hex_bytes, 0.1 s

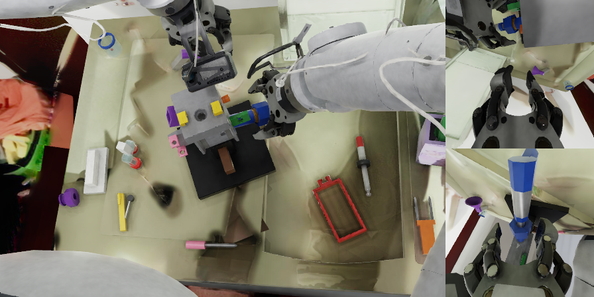R -115 772 345, -58 80 16, 21 33 -92, 72. L -166 650 408, 16 99 0, -97 16 -18, 24. Camera 847, -21 92 34, 97 23 0

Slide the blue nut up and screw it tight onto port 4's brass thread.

80A7F87FB8C18107CB66A800800800800800800CBA
